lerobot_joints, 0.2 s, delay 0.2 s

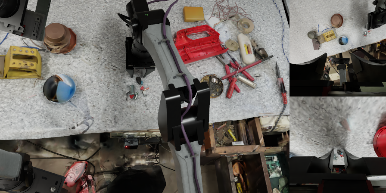R joints 32 146 132 -71 0 13, 400 30 15, 8 4 -100, 33 -94 -2, 33. L joints 12 87 110 -87 5 9, 278 281 295, 45 1 -89, 4 -100 0, 87. Camera -2 -3 843, 37 -1 -93, 28 -95 13
{"right_j1.pos": 32.1, "right_j2.pos": 145.6, "right_j3.pos": 131.8, "right_j4.pos": -71.0, "right_j5.pos": 0.2, "right_j6.pos": 12.8, "right_grip.pos": 38, "left_j1.pos": 12.0, "left_j2.pos": 86.6, "left_j3.pos": 110.0, "left_j4.pos": -86.9, "left_j5.pos": 4.7, "left_j6.pos": 8.7, "left_grip.pos": 100}

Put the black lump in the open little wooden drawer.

{"right_j1.pos": 32.2, "right_j2.pos": 144.9, "right_j3.pos": 130.0, "right_j4.pos": -70.7, "right_j5.pos": 0.3, "right_j6.pos": 12.8, "right_grip.pos": 27, "left_j1.pos": 12.0, "left_j2.pos": 86.6, "left_j3.pos": 110.0, "left_j4.pos": -86.9, "left_j5.pos": 4.7, "left_j6.pos": 8.7, "left_grip.pos": 100}
